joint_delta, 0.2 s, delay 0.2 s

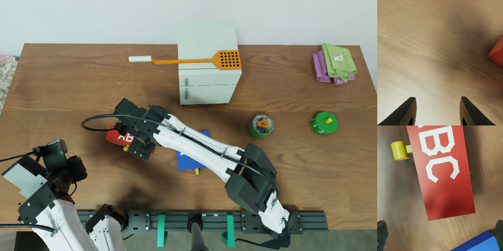R joints 58 126 110 -58 -3 -7, 259 167 114, 10 25 -96, 90 -43 -2, 89. L joints 48 48 32 -42 15 21, 178 389 136, 53 22 -82, 39 -92 0, 37. Camera 67 33 794, 34 -1 -94, 0 -100 1

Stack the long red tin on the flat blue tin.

R494591614509473391501 L501500500500499500501
